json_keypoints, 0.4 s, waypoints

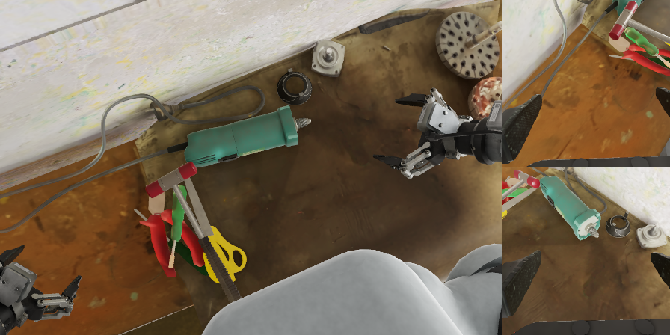R 286 -288 211, 52 52 -67, 71 -71 0, 100. L 297 289 188, 43 -48 -76, -76 -65 -2, 100. Camera 96 29 1292, 19 -8 -98, -39 -92 0
{"right": {"points": [222.8, -350.3, 291.8, 243.2, -244.9, 211.1, 328.2, -330.1, 211.1]}, "left": {"points": [245.5, 347.4, 279.6, 251.4, 250.5, 187.0, 343.2, 328.3, 189.6]}}

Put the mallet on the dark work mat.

{"right": {"points": [229.7, -296.8, 275.9, 228.6, -189.3, 195.5, 328.7, -256.2, 194.9]}, "left": {"points": [248.6, 384.0, 278.5, 223.3, 287.0, 189.3, 334.0, 334.3, 187.5]}}
